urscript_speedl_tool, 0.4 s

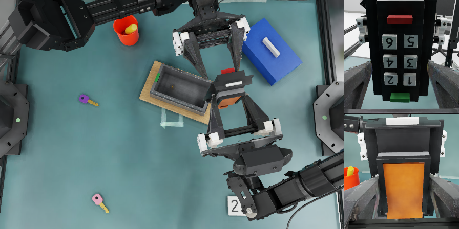R 104 560 154, -21 -1 98, 98 1 21, 48. L 92 561 211, 23 -9 -97, -97 -1 -23, 58. Camera 769, -1 98 21, 100 1 0

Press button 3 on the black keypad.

speedl(in_tool([-0.001, -0.002, -0.003, 0.01, 0.00, -0.01]), a=5) # right
rq_move(236) # right
speedl(in_tool([0.006, -0.001, -0.025, 0.02, 0.01, 0.01]), a=5) # left
rq_move(41) # left
